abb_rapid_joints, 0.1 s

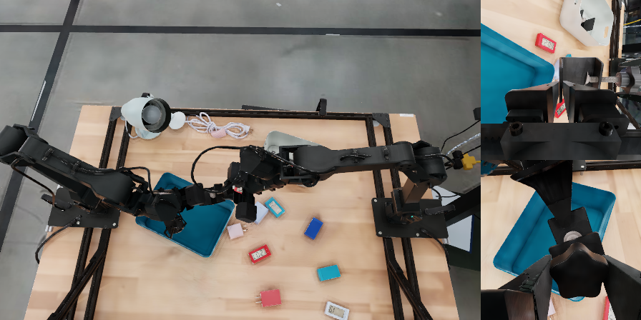R joints 3 105 91 -30 1 3, -10 54 232, 0 72 -70, 100 -3 -2, 36. L joints -18 71 46 -27 -31 74, -17 131 182, 31 -67 -67, 0 -71 70, 4. Camera -302 10 1039, 42 2 -91, 3 -100 0
T_ROB_R: MoveAbsJ [2.7,105.5,91.2,-30.4,0.9,3.2], vmax, fine, tool0;
T_ROB_R: g_MoveTo 35.9;
T_ROB_L: MoveAbsJ [-17.9,70.6,46.4,-27.2,-30.7,74.4], vmax, fine, tool0;
T_ROB_L: g_MoveTo 4.3;

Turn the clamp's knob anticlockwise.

T_ROB_R: MoveAbsJ [3.5,105.3,91.0,-30.6,3.1,-37.0], vmax, fine, tool0;
T_ROB_R: g_MoveTo 22.8;
T_ROB_L: MoveAbsJ [-14.8,68.4,45.4,-26.0,-24.6,77.6], vmax, fine, tool0;
T_ROB_L: g_MoveTo 0.0;
